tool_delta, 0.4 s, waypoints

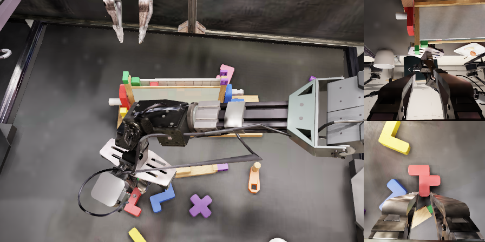R -99 682 162, -12 94 -32, -90 3 44, 16. L -98 462 391, 0 64 -77, 100 -3 -2, 27. Camera 699, -1 90 43, 100 1 0

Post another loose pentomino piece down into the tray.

R517503455497500500484 L500500500500500500501
